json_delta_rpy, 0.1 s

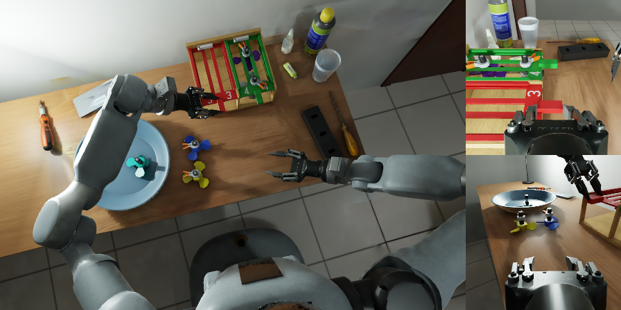R 354 -119 62, 38 82 -43, 91 -42 0, 55. L 553 0 120, 4 -76 -65, -100 -5 0, 44. Camera 160 34 1109, 22 -4 -97, -19 -98 0

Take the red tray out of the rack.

{"right": {"grip": 0.55}, "left": {"position": {"x": -2.2, "y": -0.9, "z": 0.0}, "grip": 0.00}}
